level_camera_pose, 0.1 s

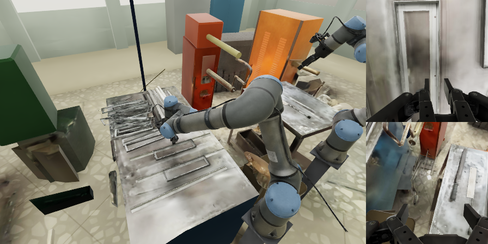R 731 469 1074, -31 87 38, 79 1 61, 87. L -64 844 807, 0 100 0, -41 0 91, 25. Camera 894, 0 65 76, 100 0 0
R683617519469587538579501561087 L484711452500600500459500591025

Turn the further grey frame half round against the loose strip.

L484715452500600500460500591026
